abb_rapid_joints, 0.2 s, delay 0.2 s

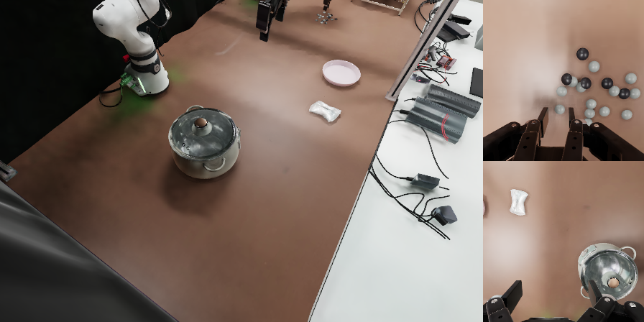R joints -7 8 5 -82 3 87 -6, 580 -527 464, -6 7 -100, 4 -100 -7, 88. L joints 4 13 -3 -147 2 160 -1, 446 545 37, 0 0 -100, 2 -100 0, 31. Camera 857 -1143 855, -28 47 -84, 85 52 0
T_ROB_R: MoveAbsJ [-6.8,7.7,4.7,-82.2,3.2,87.0,-5.9], vmax, fine, tool0;
T_ROB_R: g_MoveTo 88.4;
T_ROB_L: MoveAbsJ [4.2,13.0,-2.7,-147.3,2.4,160.0,-1.3], vmax, fine, tool0;
T_ROB_L: g_MoveTo 31.4;

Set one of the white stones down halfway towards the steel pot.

T_ROB_L: MoveAbsJ [4.1,15.7,-2.4,-147.5,3.0,162.8,-1.7], vmax, fine, tool0;
T_ROB_L: g_MoveTo 30.9;
